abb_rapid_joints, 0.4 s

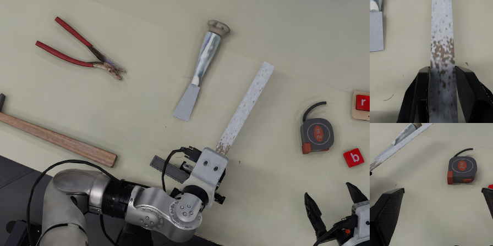R joints 3 -47 -19 -22 44 40 38, 288 -197 106, 71 59 -37, 57 -80 -17, 82. L joints -46 33 -68 -28 -83 13 82, 280 16 56, 79 -12 -60, -15 -99 0, 25. Camera 104 12 941, 25 9 -96, 36 -93 0
T_ROB_R: MoveAbsJ [3.1,-46.9,-19.3,-21.7,43.9,39.7,38.0], vmax, fine, tool0;
T_ROB_R: g_MoveTo 81.8;
T_ROB_L: MoveAbsJ [-46.0,33.4,-68.3,-28.1,-83.2,12.7,82.4], vmax, fine, tool0;
T_ROB_L: g_MoveTo 24.8;

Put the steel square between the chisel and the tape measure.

T_ROB_R: g_MoveTo 82.4;
T_ROB_L: MoveAbsJ [-43.9,19.6,-69.0,-18.3,-78.1,12.1,87.5], vmax, fine, tool0;
T_ROB_L: g_MoveTo 0.0;
